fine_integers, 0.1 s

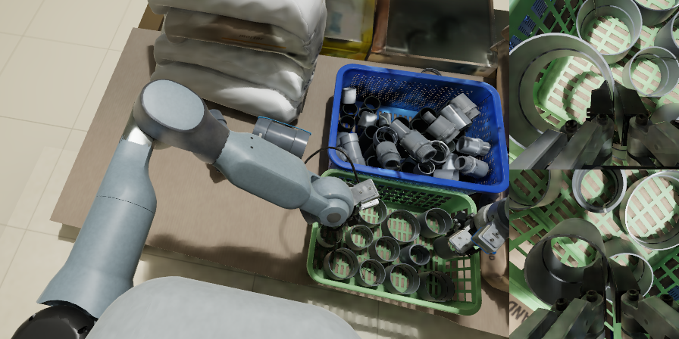R 349 -503 149, -1 0 -100, 65 76 0, 6. L 371 -240 150, 23 -40 -89, -87 -49 0, 4. Camera 107 -6 1026, 36 7 -93, 18 -98 0
34856,-50329,14915,-10876,-29392,29,571,37115,-23980,15019,24578,-14302,5943,445

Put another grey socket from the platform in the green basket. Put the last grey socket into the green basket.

34845,-50324,14901,-10860,-29401,28,0,37160,-24071,14706,24564,-14301,6007,0
